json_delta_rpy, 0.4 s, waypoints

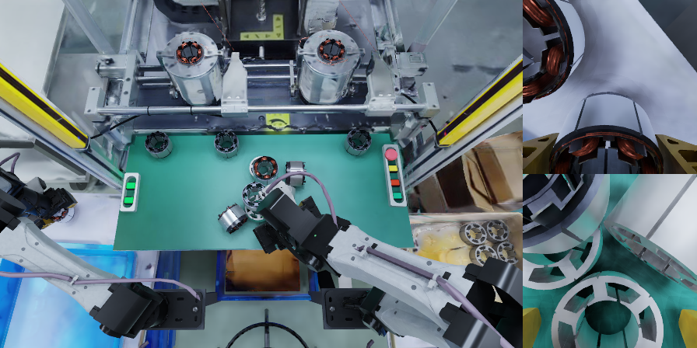R 187 -46 229, 36 19 -91, 51 -86 2, 91. L 254 600 42, 1 1 -100, 68 -73 0, 60. Camera 45 -3 944, 34 1 -94, -1 -100 -1

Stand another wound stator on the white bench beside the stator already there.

{"right": {"position": {"x": 0.2, "y": 1.8, "z": 0.0}, "rotation": {"roll": 1.0, "pitch": 0.6, "yaw": -0.1}, "grip": 0.98}, "left": {"position": {"x": -2.5, "y": -4.6, "z": -20.8}, "rotation": {"roll": -1.2, "pitch": 1.1, "yaw": 0.0}, "grip": 0.21}}
